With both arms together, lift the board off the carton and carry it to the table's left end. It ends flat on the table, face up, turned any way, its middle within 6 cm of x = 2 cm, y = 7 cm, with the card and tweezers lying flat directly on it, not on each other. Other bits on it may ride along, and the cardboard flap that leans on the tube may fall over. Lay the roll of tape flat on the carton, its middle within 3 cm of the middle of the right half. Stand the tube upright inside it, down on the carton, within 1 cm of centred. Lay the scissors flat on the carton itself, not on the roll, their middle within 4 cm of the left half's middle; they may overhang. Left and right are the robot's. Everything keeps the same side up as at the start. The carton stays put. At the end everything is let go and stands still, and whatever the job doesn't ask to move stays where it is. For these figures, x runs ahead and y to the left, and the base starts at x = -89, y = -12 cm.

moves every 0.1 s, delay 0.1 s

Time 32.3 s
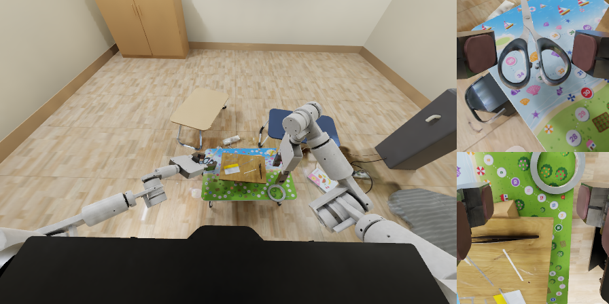C553 R576697364500600499490500401101e606625299 L475720404548562562578502438063e365639277 E500554

B520497500
B520498500
B520498500
B520498500
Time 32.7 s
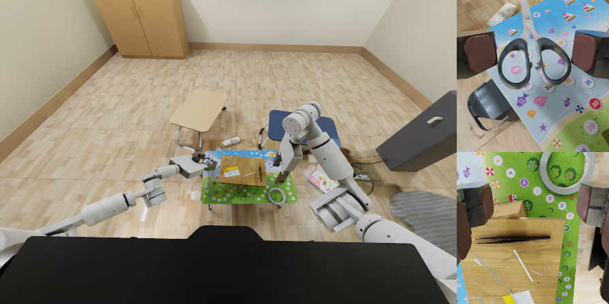C554 R571692359500600499492500400101e602621294 L469715396547562563579502439063e362634267 E500554

B520497500
B520497500
B520497500
B520497500
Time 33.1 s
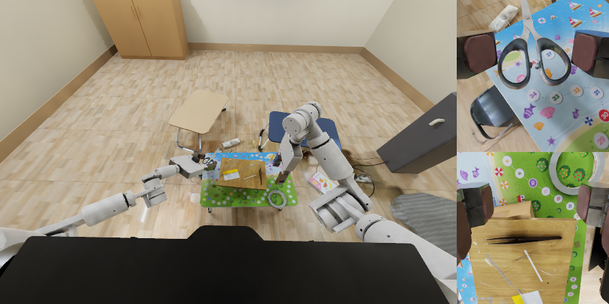C553 R575696360500600499492500400101e606625295 L473719397547562563579502439063e366638269 E500554

B520497500
B519497500
B519497500
B519498500
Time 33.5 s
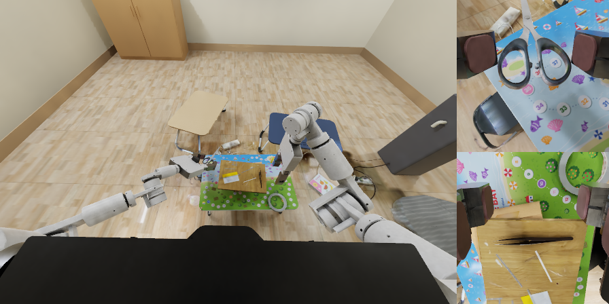C554 R573696359500600499492500400101e604624294 L471719396547562563579502439063e364638267 E500554

B520498500
B520498500
B515498500
B510498500
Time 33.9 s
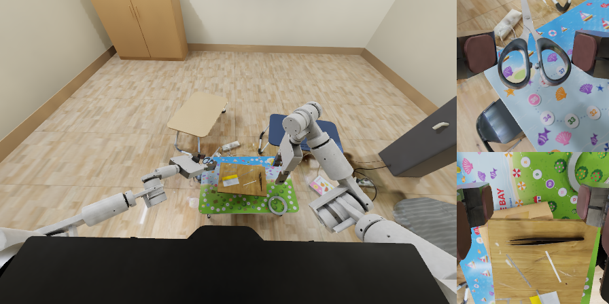C554 R575695360500600499491500400101e605623294 L472717397547562562579502439063e365636269 E500554

B506498500
hold
hold
hold
